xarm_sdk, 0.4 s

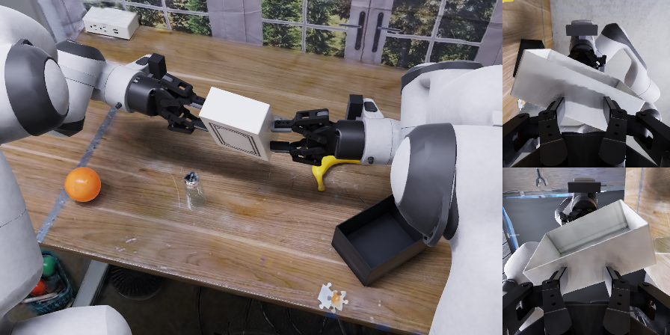R 515 36 239, -18 98 0, -6 -1 -100, 46. L 534 187 240, -19 -98 2, 6 1 100, 47. Camera -115 -61 1003, 58 14 -80, 23 -97 0
right.set_servo_cartesian([514.9, 36.0, 238.7, -89.9, 3.4, 10.1])
right.set_gripper_position(455)
left.set_servo_cartesian([534.0, 187.0, 240.4, 88.8, 3.1, -10.9])
left.set_gripper_position(466)

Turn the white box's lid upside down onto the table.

right.set_servo_cartesian([548.6, 50.0, 220.3, -96.4, -11.2, 26.5])
left.set_servo_cartesian([560.8, 183.6, 221.6, 92.9, -12.9, -24.8])
